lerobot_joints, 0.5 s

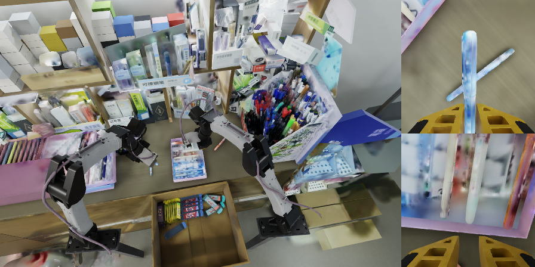R joints 37 139 128 -68 -7 -66, 396 -71 77, 6 21 -98, 97 24 11, 16. L joints -28 110 84 -54 10 100, 336 188 92, 7 -23 -97, -77 61 -20, 8. Camera -144 -43 997, 55 -3 -83, -7 -100 -1
{"right_j1.pos": 37.3, "right_j2.pos": 139.3, "right_j3.pos": 127.9, "right_j4.pos": -68.5, "right_j5.pos": -7.4, "right_j6.pos": -66.4, "right_grip.pos": 17, "left_j1.pos": -28.4, "left_j2.pos": 109.6, "left_j3.pos": 83.5, "left_j4.pos": -54.3, "left_j5.pos": 10.1, "left_j6.pos": 100.1, "left_grip.pos": 9}

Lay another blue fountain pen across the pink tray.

{"right_j1.pos": 25.4, "right_j2.pos": 137.9, "right_j3.pos": 130.2, "right_j4.pos": -73.8, "right_j5.pos": -3.8, "right_j6.pos": -108.6, "right_grip.pos": 20, "left_j1.pos": -43.8, "left_j2.pos": 126.9, "left_j3.pos": 109.5, "left_j4.pos": -58.6, "left_j5.pos": 8.1, "left_j6.pos": 54.3, "left_grip.pos": 2}
